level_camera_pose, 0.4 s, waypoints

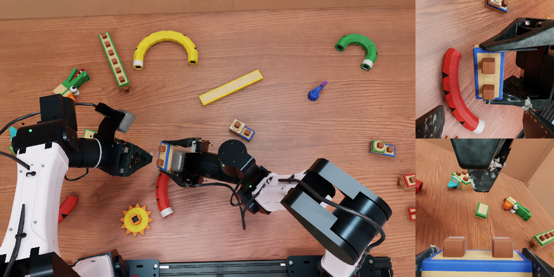R -107 774 236, -95 17 26, 17 -43 89, 63. L -159 730 224, 67 72 18, 71 -55 -43, 58. Camera 908, -1 94 34, 100 1 0
R473693309405517526517457589063 L460682306567572518571445457058

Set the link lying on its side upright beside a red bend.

R473692310405517527517456588022 L464684305569570518570442458058
